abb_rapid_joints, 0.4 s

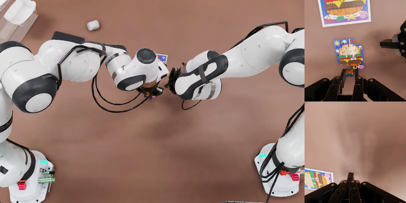R joints 13 30 39 -138 38 186 96, 355 -74 29, 8 42 -90, -100 0 -9, 0. L joints -43 32 -17 -116 11 146 -48, 312 17 28, -3 -1 -100, -30 -95 2, 19. Camera -187 17 1302, 34 -1 -94, -3 -100 0
T_ROB_R: MoveAbsJ [13.0,30.3,39.1,-137.7,37.6,186.1,96.0], vmax, fine, tool0;
T_ROB_R: g_MoveTo 0.2;
T_ROB_L: MoveAbsJ [-43.1,32.2,-16.5,-115.8,11.4,145.6,-48.0], vmax, fine, tool0;
T_ROB_L: g_MoveTo 19.1;

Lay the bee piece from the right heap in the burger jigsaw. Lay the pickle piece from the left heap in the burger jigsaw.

T_ROB_R: MoveAbsJ [11.5,30.4,40.6,-138.3,38.6,187.5,95.4], vmax, fine, tool0;
T_ROB_R: g_MoveTo 0.5;
T_ROB_L: MoveAbsJ [-43.1,33.3,-16.1,-115.1,14.3,145.9,-50.5], vmax, fine, tool0;
T_ROB_L: g_MoveTo 18.7;
